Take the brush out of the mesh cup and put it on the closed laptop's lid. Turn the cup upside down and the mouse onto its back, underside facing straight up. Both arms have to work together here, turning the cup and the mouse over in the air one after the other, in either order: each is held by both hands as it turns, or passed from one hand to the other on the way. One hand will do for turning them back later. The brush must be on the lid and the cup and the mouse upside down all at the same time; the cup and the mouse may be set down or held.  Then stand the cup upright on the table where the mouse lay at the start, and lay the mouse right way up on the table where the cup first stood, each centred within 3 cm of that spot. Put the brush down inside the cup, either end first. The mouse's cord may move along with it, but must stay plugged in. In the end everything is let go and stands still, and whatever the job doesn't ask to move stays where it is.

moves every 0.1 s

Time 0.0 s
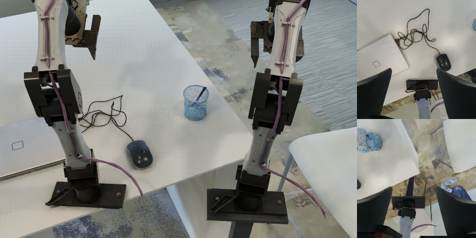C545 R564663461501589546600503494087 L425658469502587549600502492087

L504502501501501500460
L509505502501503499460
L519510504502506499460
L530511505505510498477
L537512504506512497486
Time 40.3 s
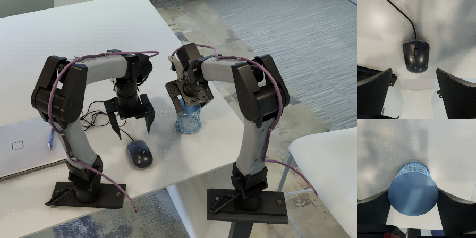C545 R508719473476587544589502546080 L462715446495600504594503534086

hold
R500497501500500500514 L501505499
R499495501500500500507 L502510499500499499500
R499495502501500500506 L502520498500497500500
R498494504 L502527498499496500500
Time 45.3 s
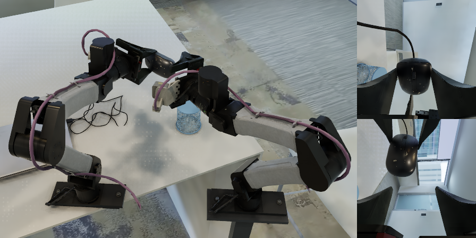C545 R501666470441506581504401510086 L477674484548522585521403514063

R491494498508494495500 L502487510504495488490
R494494498506495497500 L501488510504495490490
R495495498505496498500 L501488508505496492490
R496495499504497499500 L500489507505496493490
R497495499503498500500 L500490506504496494490
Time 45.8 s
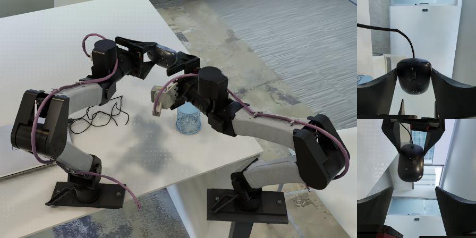C545 R499665469438505578499400505086 L478671488546511588509401508063

R498496500503498500500 L499492505503497496490
R499495499 L499492505503497496490
R499496499 L500490505504497495490
R500496500 L500491504504497495490
R501496500 L499493503503498497490
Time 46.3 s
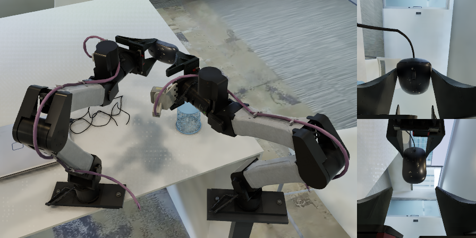C545 R498665469437504578499400504086 L479669490544505590504400504063

R501497500 L499495501
R501497500 L499495500
R500497500 L499494500
R501497500 L499494500
R501498500 L499495500
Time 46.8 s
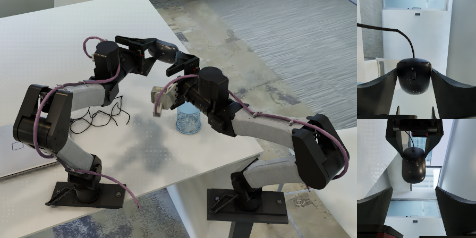C545 R498664469436503577499400503086 L479669490543505590503400504063

L499495499
L500496499
L500496499
L500496499
L500496499
L500497499
L500497499
L500497499
L500498500
hold
